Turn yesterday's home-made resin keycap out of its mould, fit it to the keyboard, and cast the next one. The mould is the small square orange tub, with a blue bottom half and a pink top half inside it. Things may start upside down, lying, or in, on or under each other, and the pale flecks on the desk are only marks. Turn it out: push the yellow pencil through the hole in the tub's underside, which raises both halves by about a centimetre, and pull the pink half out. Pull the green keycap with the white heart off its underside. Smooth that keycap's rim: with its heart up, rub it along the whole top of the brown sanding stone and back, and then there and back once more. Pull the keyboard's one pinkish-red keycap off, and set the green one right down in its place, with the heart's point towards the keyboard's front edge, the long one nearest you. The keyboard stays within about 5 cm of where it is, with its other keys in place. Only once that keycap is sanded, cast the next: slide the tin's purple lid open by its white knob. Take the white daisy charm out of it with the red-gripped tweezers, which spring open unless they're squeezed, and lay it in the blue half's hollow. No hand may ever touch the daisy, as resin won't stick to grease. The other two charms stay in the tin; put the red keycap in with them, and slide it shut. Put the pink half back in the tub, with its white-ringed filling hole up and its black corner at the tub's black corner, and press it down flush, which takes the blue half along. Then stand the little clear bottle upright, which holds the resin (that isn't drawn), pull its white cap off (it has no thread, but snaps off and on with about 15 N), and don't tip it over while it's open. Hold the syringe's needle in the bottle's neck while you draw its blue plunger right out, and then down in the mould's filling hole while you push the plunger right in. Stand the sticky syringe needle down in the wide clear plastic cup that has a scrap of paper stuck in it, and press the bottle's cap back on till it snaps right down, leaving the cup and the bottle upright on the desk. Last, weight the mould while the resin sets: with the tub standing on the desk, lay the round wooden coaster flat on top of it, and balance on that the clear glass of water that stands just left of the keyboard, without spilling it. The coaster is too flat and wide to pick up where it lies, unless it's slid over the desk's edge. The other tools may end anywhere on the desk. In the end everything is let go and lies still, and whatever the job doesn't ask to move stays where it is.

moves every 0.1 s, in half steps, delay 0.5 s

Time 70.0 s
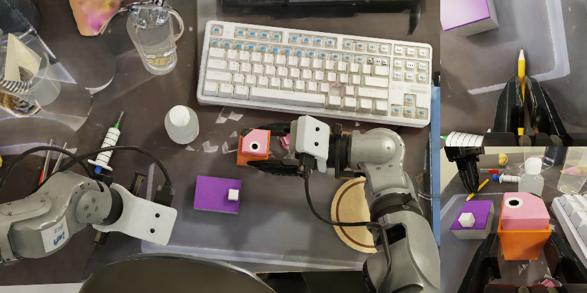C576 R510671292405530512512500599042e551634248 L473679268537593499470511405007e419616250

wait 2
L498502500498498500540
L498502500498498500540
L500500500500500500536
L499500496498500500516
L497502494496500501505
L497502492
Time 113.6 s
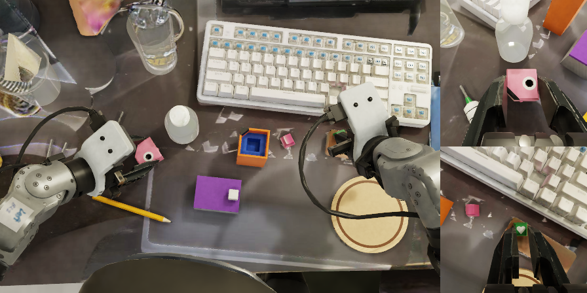C576 R545672297482587546593499537013e567626238 L474673291568560543555497417035e423631232

R484508488496496503490
R484508488494496503490
R484506488495496505490
R484506488495496505490
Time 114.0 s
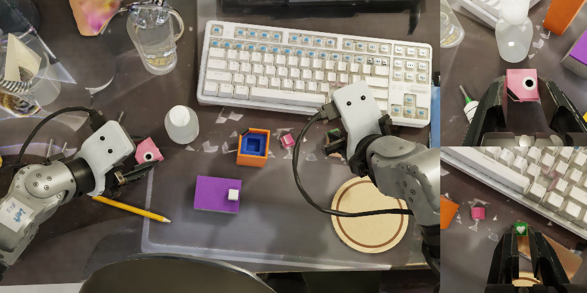C576 R543672297481587546593500538013e566627239 L474673291568560543555497417035e423631232

R500500500500500500490
hold
hold
hold
hold
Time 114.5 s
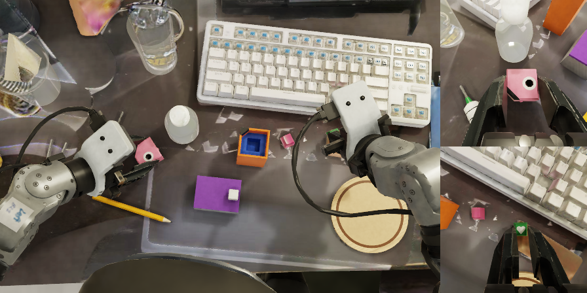C576 R543672297482587546593499538013e566627239 L474673291568560543555497417035e423631232

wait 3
R498472502498506502490 L500502502502500502490
R499448506498510502490 L500506500
R495444507500508502490 L500506500503500504490
R494464517502516502490 L498508500
R500482524500526500490e481506523 L498512498503500506490
R503490532500536502490e478504528 L498510498
R509494531498540500490 L500506500
